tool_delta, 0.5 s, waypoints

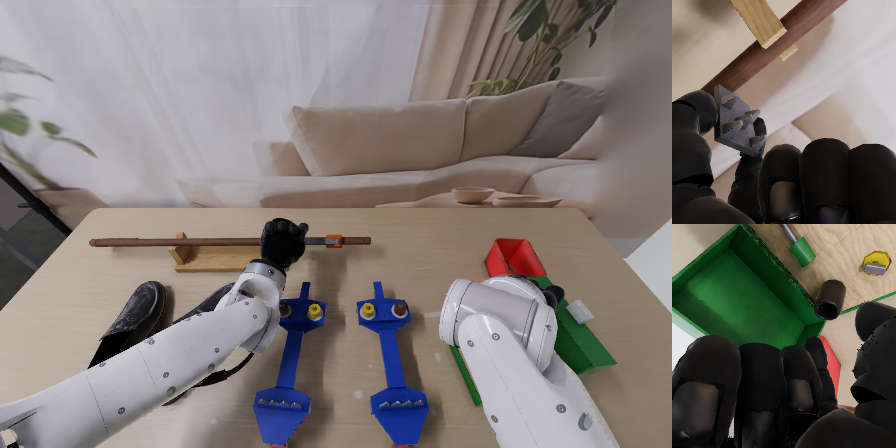R 293 489 235, -8 98 19, -92 0 -39, 32, tips -15 -128 203, 5 -171 205, -4 -124 120, -5 -129 104, 21 -117 96. L -101 512 443, 26 79 55, 0 -57 82, 30, tips -19 137 204, 3 170 193, -4 128 108, 4 136 94, 15 128 80. Camera 622, -1 72 70, 100 1 0

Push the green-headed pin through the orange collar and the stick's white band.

R539483529503501515499m500500500 L500500500500500500492t500500500i500500500l500500500
